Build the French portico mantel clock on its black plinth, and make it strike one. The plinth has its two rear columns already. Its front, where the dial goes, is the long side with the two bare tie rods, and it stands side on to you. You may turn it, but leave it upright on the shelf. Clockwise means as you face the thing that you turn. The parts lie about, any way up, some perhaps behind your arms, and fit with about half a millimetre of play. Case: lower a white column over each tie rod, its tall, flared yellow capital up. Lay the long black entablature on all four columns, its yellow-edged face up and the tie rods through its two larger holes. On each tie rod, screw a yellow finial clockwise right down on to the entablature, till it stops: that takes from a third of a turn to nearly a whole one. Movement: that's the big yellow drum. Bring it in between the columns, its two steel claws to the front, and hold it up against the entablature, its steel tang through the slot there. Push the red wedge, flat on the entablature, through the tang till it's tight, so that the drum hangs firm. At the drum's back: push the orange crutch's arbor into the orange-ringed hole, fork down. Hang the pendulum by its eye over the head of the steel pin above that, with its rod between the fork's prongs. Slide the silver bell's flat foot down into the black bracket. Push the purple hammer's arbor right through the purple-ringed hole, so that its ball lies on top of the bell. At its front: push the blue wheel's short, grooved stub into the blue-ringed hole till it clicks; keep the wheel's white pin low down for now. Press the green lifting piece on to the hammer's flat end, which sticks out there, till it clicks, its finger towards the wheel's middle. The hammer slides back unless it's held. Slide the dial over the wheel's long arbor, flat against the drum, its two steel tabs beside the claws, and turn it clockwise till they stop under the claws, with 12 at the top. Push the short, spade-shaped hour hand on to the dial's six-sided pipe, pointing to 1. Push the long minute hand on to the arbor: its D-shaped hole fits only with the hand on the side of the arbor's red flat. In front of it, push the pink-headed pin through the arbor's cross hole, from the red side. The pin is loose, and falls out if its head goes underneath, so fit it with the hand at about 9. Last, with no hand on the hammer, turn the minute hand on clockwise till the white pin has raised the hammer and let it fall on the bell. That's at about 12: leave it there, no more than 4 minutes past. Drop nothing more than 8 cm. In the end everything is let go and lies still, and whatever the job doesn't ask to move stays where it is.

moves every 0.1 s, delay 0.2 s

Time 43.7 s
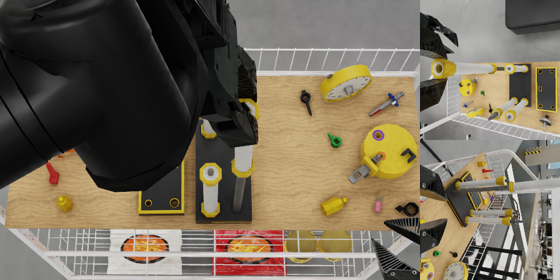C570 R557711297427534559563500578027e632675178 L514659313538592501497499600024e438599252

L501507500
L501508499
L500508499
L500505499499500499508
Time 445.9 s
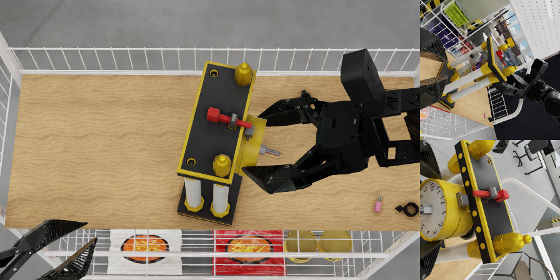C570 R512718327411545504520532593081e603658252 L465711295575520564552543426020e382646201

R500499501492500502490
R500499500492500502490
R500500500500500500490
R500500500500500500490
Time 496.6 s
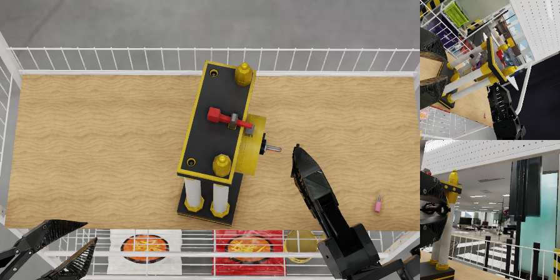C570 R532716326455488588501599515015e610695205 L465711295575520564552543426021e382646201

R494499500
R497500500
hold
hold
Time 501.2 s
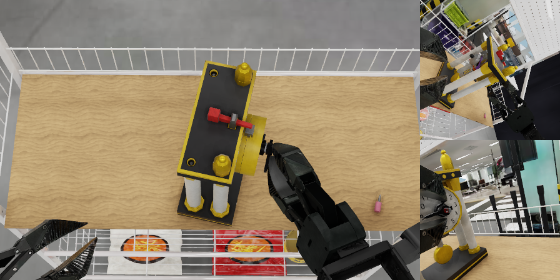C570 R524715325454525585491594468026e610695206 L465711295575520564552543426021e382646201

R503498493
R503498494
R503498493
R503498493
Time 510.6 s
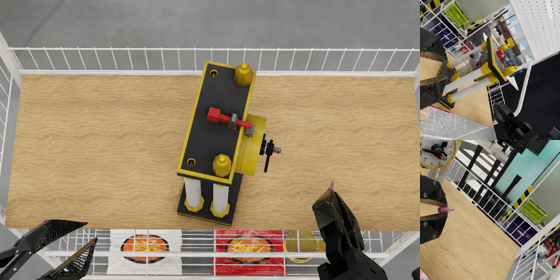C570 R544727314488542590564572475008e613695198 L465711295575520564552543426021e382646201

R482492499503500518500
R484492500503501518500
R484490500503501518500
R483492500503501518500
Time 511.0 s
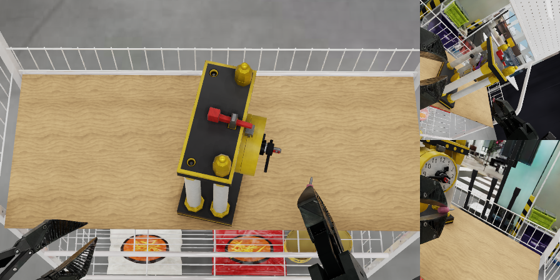C570 R536722314478533592542588479008e608698193 L465711295575520564552543426021e382646201

R484491500504501517500
R483492500503501517500
R486493501502501517500
R488494502502500515500
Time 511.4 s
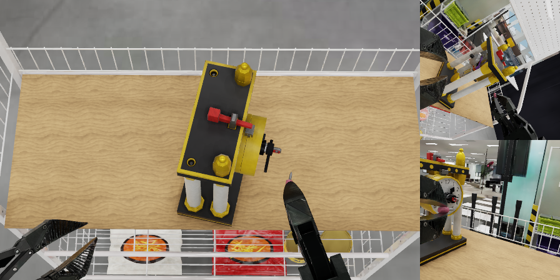C570 R529717314471521593517597483008e602701190 L465711295575520564552543426021e382646201

R492497502502500510500
R497500505501501505500e489504497
R499502507e491503500
R501501508500500501500
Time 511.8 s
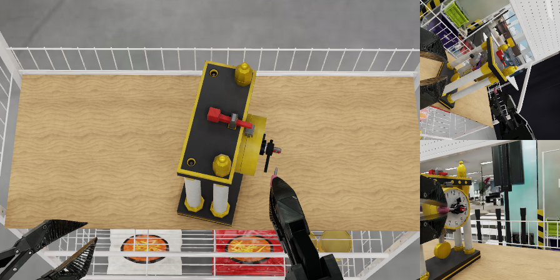C570 R524715314468513594498599486008e598704188 L465711295575520564552543426021e382646201

R500500508501500502500
R501499508
R500500508
R500499506
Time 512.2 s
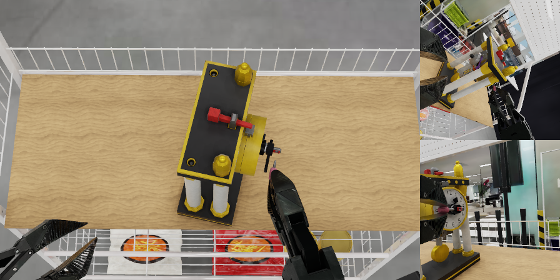C570 R524715317468512594496599486008e595704189 L465711295575520564552543426021e382646201

R500500503
hold
hold
hold
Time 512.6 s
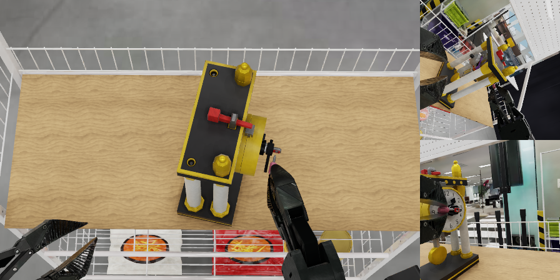C570 R524715319468511594496599487008e595705190 L465711295575520564552543426021e382646201

R500501501499500501500
R501502501
R501501502
R500500502
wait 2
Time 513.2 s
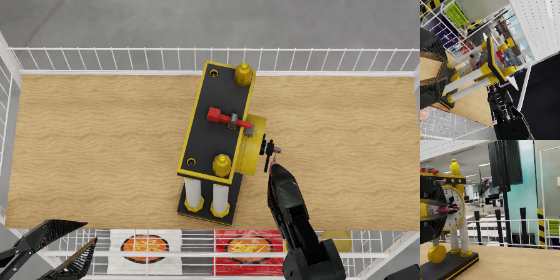C570 R524715319468512594495599486008e595705190 L465711295575520564552543426021e382646201

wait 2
R501500500
R502500501501499499500
R502500501
R502500501
R500500501
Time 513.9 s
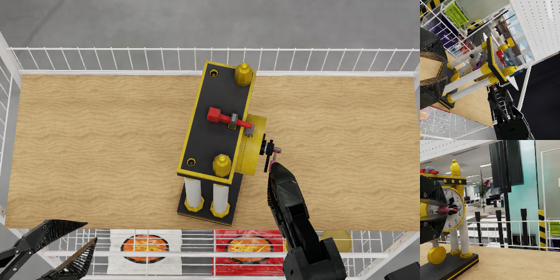C570 R524715320468511594495599486008e595704191 L465711295575520564552543426021e382646201

R501500502
R501500502
hold
R501501502
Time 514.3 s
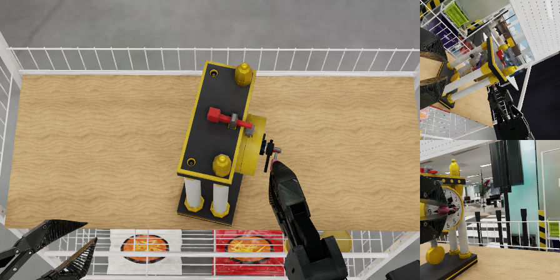C570 R525715320468511594496599487008e596704191 L465711295575520564552543426021e382646201

R501501502
hold
R500500502
R501500502
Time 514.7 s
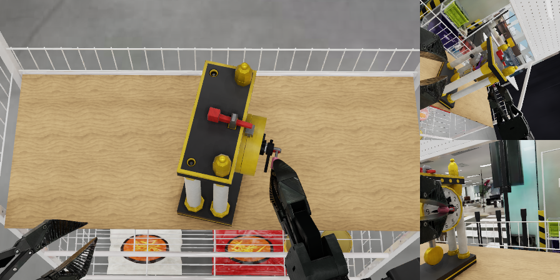C570 R525715321468511594496599487008e596704192 L465711295575520564552543426021e382646201

R501500502
R501500503
R501501504
R501501504
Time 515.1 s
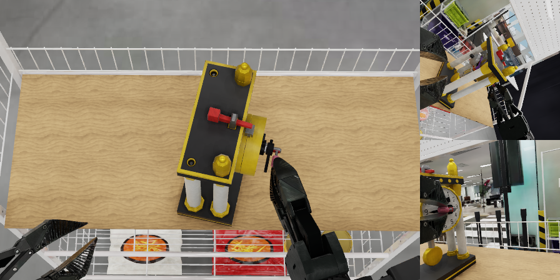C570 R525715322468511594496599487008e595704192 L465711295575520564552543426021e382646201

R501501504
R501500504
R501500503
R501500502
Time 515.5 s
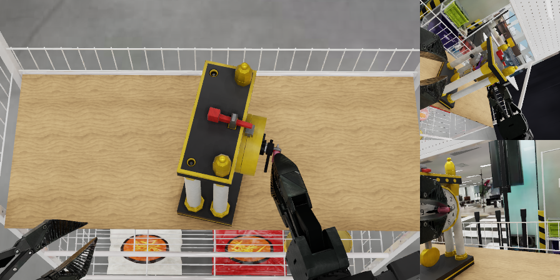C570 R525716323468511594496599487008e595704193 L465711295575520564552543426021e382646201

R500500500
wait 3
R500500500496500501500
R500500500493500502500
R500498500492500502500
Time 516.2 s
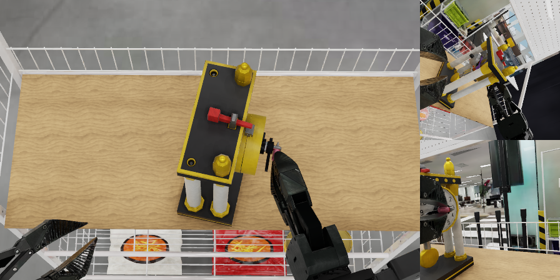C570 R525716324467512594495599486008e595704194 L465711295575520564552543426021e382646201

R501498500492500502500
R501499501496500501500
hold
hold
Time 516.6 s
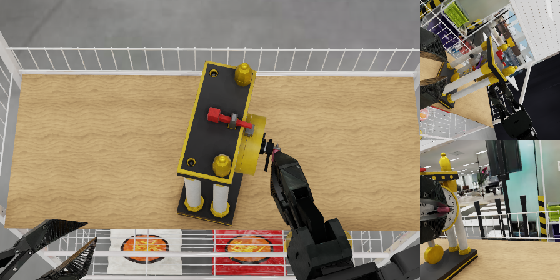C570 R525715324467521592493597475008e595704195 L465711295575520564552543426021e382646201

hold
R500500500500500500518
R500500500500500500518
R500500500500500500514
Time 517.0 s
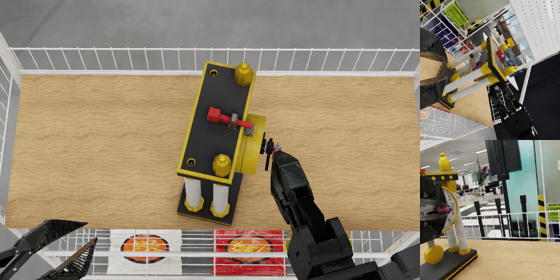C570 R525715324467522592493597475010e595704195 L465711295575520564552543426021e382646201

R500500500500500500505
hold
hold
hold
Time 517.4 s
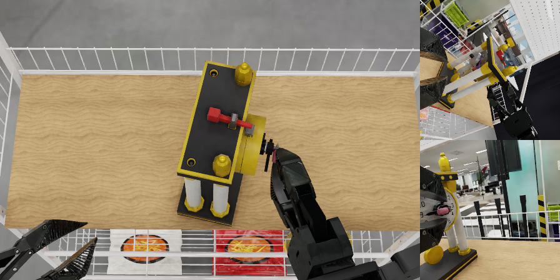C570 R525715324467522592493597475025e595704195 L465711295575520564552543426021e382646201

hold
R503500499
R506500498
R511499497
R513499496
R513499497
R510499497
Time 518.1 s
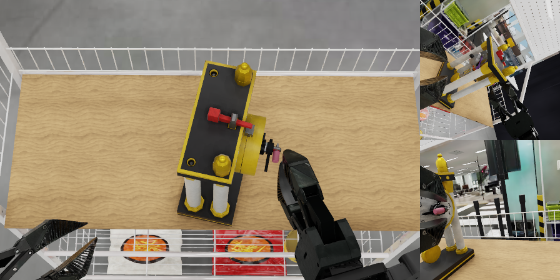C570 R529715323467522592494597475025e598703194 L465711295575520564552543426021e382646201

R508499498
R506499498
R506499498
R507499497
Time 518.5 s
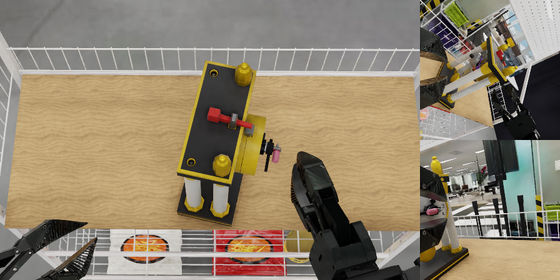C570 R533715323467522592494597475025e601702192 L465711295575520564552543426021e382646201

R507499497
R504499498
hold
hold
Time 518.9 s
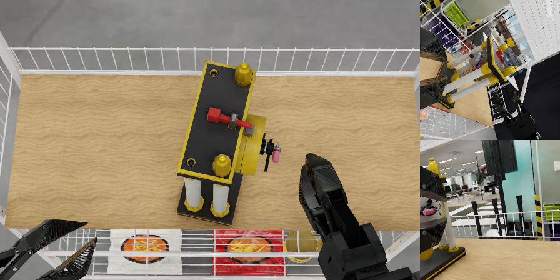C570 R535715322467522592494597475025e603701191 L465711295575520564552543426021e382646201

hold
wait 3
R498502500502494495475
R496503500504488490475
R498505501506487488484
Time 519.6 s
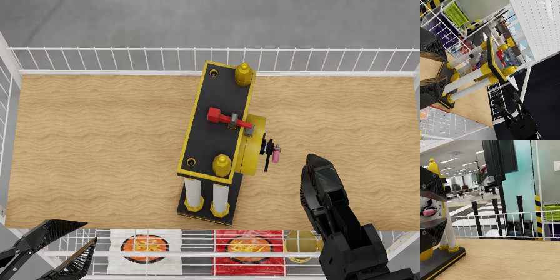C570 R535715322465522591495597475021e604700191 L465711295575520564552543426021e382646201

R497504501506487488500
R496507500505486487500
R496504501506486487500
R497505501506487487500
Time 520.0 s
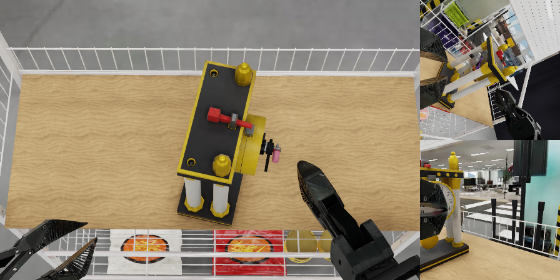C570 R533717321451521585515598485000e614694196 L465711295575520564552543426021e382646201

R497505501506487488500
R496506501506486488500
R497506502506487487500
R497505502506487487500
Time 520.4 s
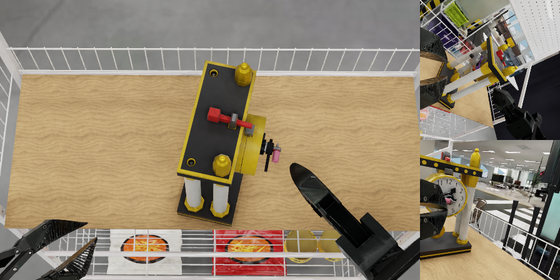C570 R531718320438523575534594499000e620688203 L465711295575520564552543426021e382646201

R497504501506486488500
R497504502504490491500
R496503503503494494500
R492503501503494495500
